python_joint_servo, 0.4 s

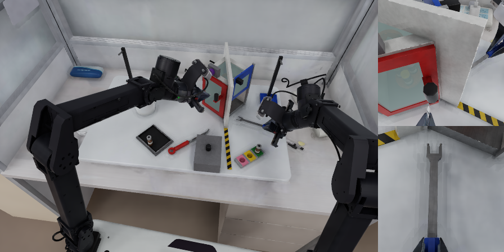R joints 4 109 82 -35 -28 -65, 450 -192 46, 35 50 -79, 92 -32 21, 12. L joints -25 103 84 -14 23 16, 451 24 159, 51 -68 -52, -79 -61 1, 0. Camera -110 -37 710, 61 13 -78, 18 -98 -2
right.servo_j([0.074, 1.910, 1.437, -0.612, -0.490, -1.128])
right.gripper.move(0.012)
left.servo_j([-0.436, 1.799, 1.468, -0.243, 0.399, 0.279])
left.gripper.move(0.000)

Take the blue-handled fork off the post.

right.servo_j([0.055, 1.908, 1.351, -0.546, -0.593, -0.906])
right.gripper.move(0.000)
